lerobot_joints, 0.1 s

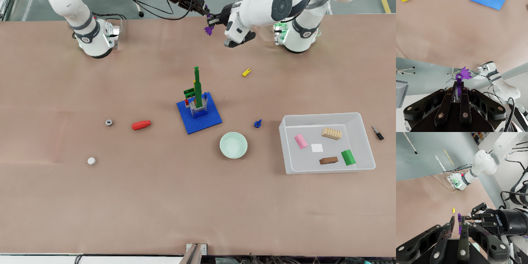R joints 110 -18 -36 -153 -6 187 -69, 122 46 333, 4 76 -65, 52 54 66, 20. L joints -35 -17 -16 -141 -60 112 -47, 143 73 315, -55 -52 -65, 56 -81 17, 11. Camera 871 50 1022, -35 -4 -94, 0 100 -4
{"right_j1.pos": 110.5, "right_j2.pos": -17.6, "right_j3.pos": -36.0, "right_j4.pos": -152.5, "right_j5.pos": -6.2, "right_j6.pos": 187.2, "right_j7.pos": -68.6, "right_grip.pos": 23, "left_j1.pos": -34.9, "left_j2.pos": -16.7, "left_j3.pos": -15.6, "left_j4.pos": -141.3, "left_j5.pos": -59.9, "left_j6.pos": 112.1, "left_j7.pos": -47.3, "left_grip.pos": 13}

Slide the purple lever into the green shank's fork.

{"right_j1.pos": 116.9, "right_j2.pos": -16.0, "right_j3.pos": -41.9, "right_j4.pos": -151.4, "right_j5.pos": -5.0, "right_j6.pos": 189.1, "right_j7.pos": -67.9, "right_grip.pos": 23, "left_j1.pos": -34.9, "left_j2.pos": -16.7, "left_j3.pos": -15.6, "left_j4.pos": -141.4, "left_j5.pos": -59.9, "left_j6.pos": 112.1, "left_j7.pos": -47.3, "left_grip.pos": 0}
